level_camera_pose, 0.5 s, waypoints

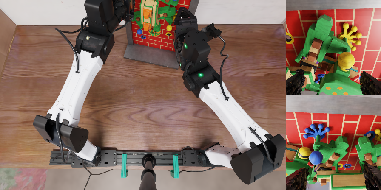R 129 482 452, -4 6 100, 10 99 -5, 62. L -39 411 509, 41 6 91, 6 -100 4, 61. Camera 873, -1 94 34, 100 1 0
R532621363496506600510599495062 L490603377541506591506400504061

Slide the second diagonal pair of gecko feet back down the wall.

R530638363490507599509599494062 L492597380541505591505400503062
